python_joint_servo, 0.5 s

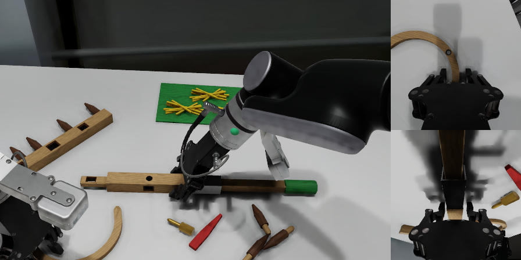R joints 80 8 -115 -45 -123 -14 -46, 525 23 18, 2 50 -87, -100 4 0, 37. L joints -91 48 124 -85 -25 -1 -57, 390 211 15, -15 -31 -94, -90 43 0, 31. Camera 89 35 577, 71 -6 -71, -3 -100 5
right.servo_j([1.405, 0.143, -2.010, -0.788, -2.138, -0.241, -0.803])
right.gripper.move(0.037)
left.servo_j([-1.590, 0.831, 2.161, -1.479, -0.433, -0.025, -0.987])
left.gripper.move(0.031)

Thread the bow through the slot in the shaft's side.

right.servo_j([1.404, 0.138, -2.012, -0.780, -2.139, -0.236, -0.807])
right.gripper.move(0.000)
left.servo_j([-1.590, 0.831, 2.161, -1.477, -0.432, -0.028, -0.987])
left.gripper.move(0.000)
